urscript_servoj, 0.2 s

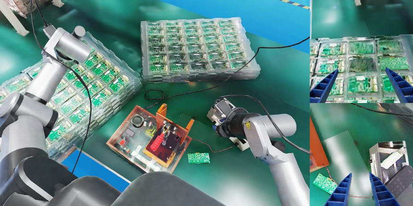R joints -56 -33 37 -76 121 -72 61, 507 -71 152, 27 36 -89, 90 -42 10, 37. L joints -32 61 -2 -66 16 81 24, 421 693 246, 17 69 -70, 97 -24 0, 101. Camera 109 18 917, 41 23 -88, 50 -87 0
servoj([-0.9798, -0.5820, 0.6460, -1.3232, 2.1201, -1.2549, 1.0660]) # right
rq_move(163) # right
servoj([-0.5602, 1.0655, -0.0427, -1.1552, 0.2752, 1.4125, 0.4142]) # left
rq_move(3) # left

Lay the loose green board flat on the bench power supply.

servoj([-0.9885, -0.5980, 0.6658, -1.3173, 2.0556, -1.2916, 0.9118]) # right
rq_move(0) # left
